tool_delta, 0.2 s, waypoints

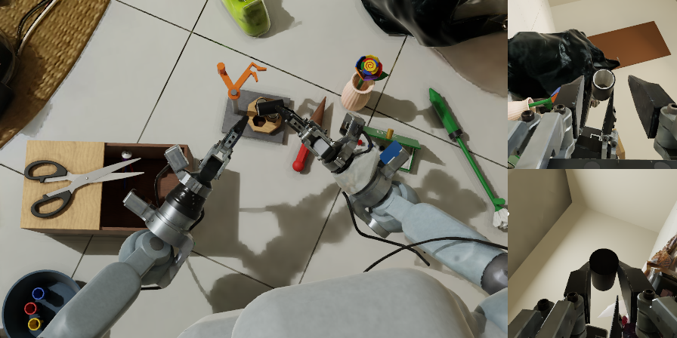R 45 1157 303, -75 -38 54, -9 87 49, 24. L -18 1158 280, 58 -18 79, 5 -96 -26, 38. Camera 1435, 0 99 17, 100 0 0

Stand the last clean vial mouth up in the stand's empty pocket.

R501499500500500500476 L500500500500500500499
